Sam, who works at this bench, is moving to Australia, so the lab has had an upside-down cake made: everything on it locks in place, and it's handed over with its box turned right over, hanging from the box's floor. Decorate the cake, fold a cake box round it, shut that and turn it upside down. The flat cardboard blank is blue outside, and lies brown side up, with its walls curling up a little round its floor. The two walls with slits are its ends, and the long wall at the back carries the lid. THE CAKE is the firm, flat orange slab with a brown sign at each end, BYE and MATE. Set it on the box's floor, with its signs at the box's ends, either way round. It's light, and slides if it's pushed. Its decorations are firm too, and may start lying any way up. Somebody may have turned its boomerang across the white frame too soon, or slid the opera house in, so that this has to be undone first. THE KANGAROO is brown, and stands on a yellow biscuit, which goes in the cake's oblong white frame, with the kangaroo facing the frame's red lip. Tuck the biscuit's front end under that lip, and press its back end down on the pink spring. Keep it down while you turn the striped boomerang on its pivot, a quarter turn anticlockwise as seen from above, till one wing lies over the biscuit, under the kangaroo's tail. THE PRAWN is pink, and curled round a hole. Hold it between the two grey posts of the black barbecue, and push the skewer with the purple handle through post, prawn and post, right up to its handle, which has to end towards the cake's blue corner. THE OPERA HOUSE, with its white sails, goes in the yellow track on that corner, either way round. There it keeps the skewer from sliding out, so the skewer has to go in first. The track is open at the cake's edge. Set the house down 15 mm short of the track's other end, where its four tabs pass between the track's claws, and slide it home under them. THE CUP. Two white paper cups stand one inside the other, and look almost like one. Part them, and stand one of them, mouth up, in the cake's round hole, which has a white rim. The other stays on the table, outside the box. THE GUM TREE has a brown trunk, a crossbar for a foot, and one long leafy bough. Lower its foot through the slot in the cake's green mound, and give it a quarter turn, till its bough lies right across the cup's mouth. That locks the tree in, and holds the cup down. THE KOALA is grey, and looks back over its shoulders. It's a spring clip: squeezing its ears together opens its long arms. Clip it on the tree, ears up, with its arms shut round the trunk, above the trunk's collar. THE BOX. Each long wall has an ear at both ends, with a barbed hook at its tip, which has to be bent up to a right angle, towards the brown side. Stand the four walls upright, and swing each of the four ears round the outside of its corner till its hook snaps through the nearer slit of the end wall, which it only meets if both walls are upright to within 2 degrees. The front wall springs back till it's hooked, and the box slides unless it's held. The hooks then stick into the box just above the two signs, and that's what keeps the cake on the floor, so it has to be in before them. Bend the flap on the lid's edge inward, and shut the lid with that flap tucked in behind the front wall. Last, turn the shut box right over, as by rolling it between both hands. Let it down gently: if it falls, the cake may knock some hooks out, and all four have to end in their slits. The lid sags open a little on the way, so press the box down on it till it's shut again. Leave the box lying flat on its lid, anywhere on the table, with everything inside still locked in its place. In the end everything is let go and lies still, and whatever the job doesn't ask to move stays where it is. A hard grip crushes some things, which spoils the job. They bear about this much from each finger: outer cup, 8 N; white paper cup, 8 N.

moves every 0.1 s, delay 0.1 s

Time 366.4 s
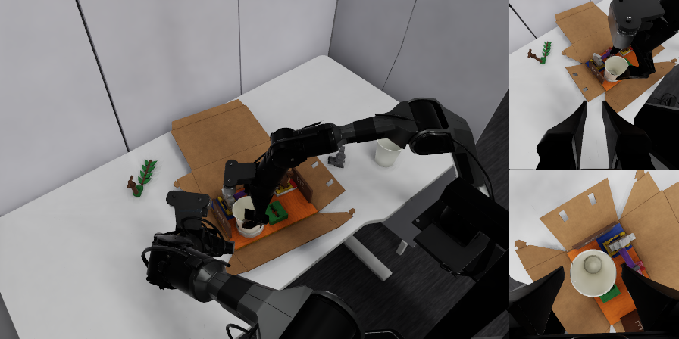C550 R496696391465594502504500600094 L475677360508577564599500487023

R500471500
R500480500
R501490500
R501495500
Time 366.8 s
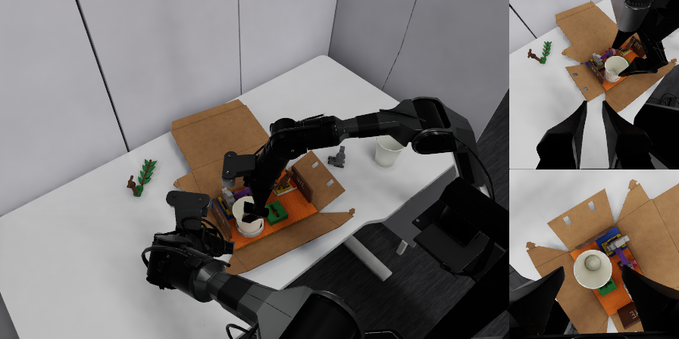C550 R496690391465594502504500600094 L475677360508577564599500487023

R500495500
R500495500
R500495500
R500496500
R499497500
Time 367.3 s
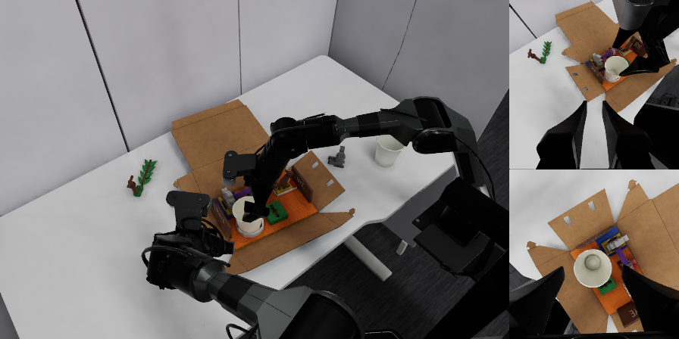C550 R496689391465594502504500600094 L475677360508577564599500487023

hold
hold
hold
hold
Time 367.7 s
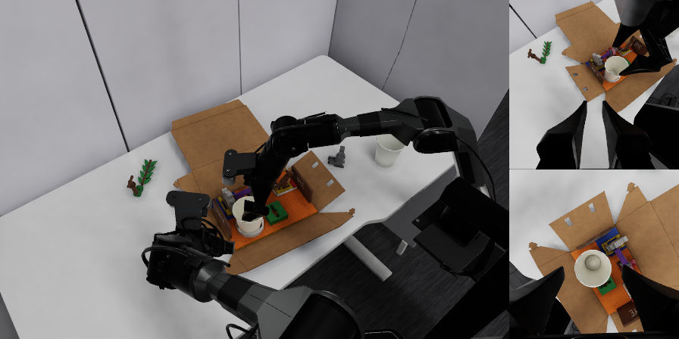C550 R496689391464593502504500600094 L475677360508577564599500487023

L486508513498492502507
L472516527496483505507
L459521538497475508500
L452521543499472510500
L451520545503472511500
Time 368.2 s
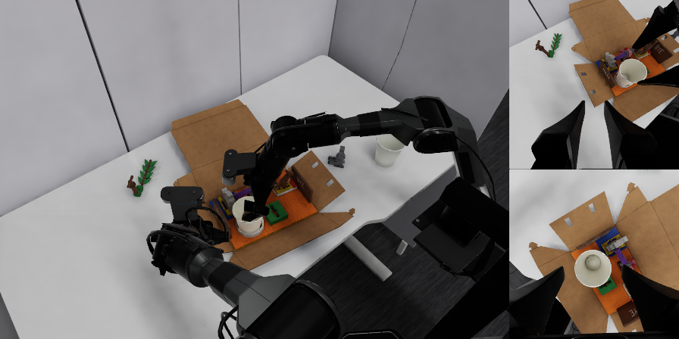C550 R496689391464593502504500600094 L466684369492580560600503509029

L451518546506472511500
L452517546511473511500
L453514546515475511500
L455513546519477509500
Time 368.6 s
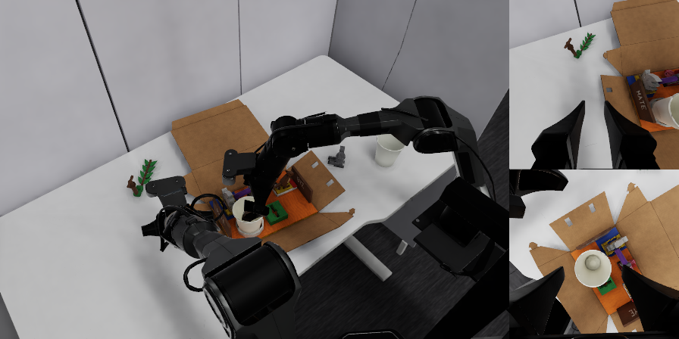C550 R496689391464593502504500600094 L452693382467575558591509540029

L456511547522478508500
L460509547526482507500
L462507547528485507500
L465506545530487505500
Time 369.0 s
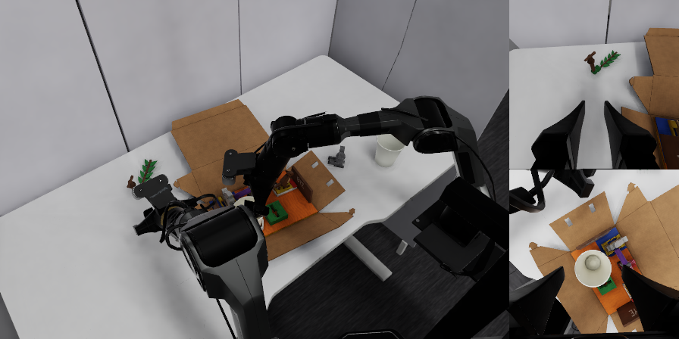C550 R496689391464593502504500600094 L438701394448560561578502563029

L467505544531489504500
L479499532522494504500
L490493520513499504500
L497489512506502504500
